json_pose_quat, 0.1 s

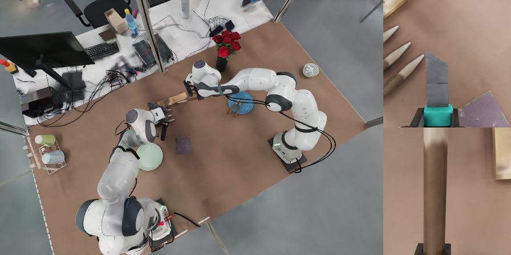R 580 -127 99, -10 2 -99, 99 -14 -10, 17. L 469 188 229, 4 -38 -92, -75 -62 23, 26. Camera 56 210 1343, 26 -14 -96, -46 -89 0
{"right": {"position": [0.580, -0.127, 0.099], "rotation": [0.041, -0.753, -0.656, 0.031], "gripper": 0.017}, "left": {"position": [0.469, 0.188, 0.229], "rotation": [0.170, 0.895, -0.401, 0.098], "gripper": 0.026}}

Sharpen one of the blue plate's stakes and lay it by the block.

{"right": {"position": [0.608, -0.129, 0.066], "rotation": [-0.011, -0.735, -0.678, 0.014], "gripper": 0.001}, "left": {"position": [0.470, 0.186, 0.230], "rotation": [0.171, 0.894, -0.403, 0.099], "gripper": 0.000}}
